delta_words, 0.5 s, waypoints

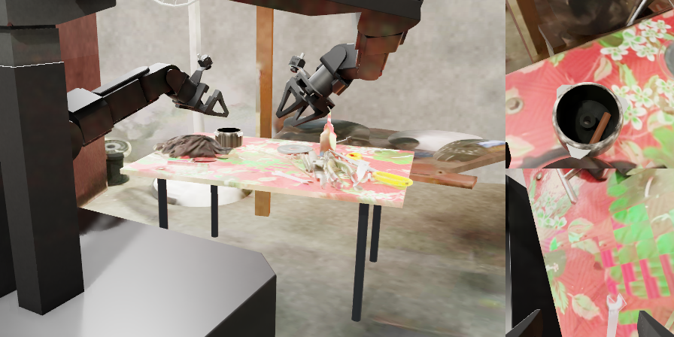R 81 234 1199, -68 72 11, 58 44 69, 59. L -102 257 1404, 62 57 53, 65 0 -76, 99. Camera 361, 0 28 96, 100 -1 0

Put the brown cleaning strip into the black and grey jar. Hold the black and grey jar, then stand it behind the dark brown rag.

R tipaway 0 open 1 L left 5 up 1 near 1 tipaway 0 open 1
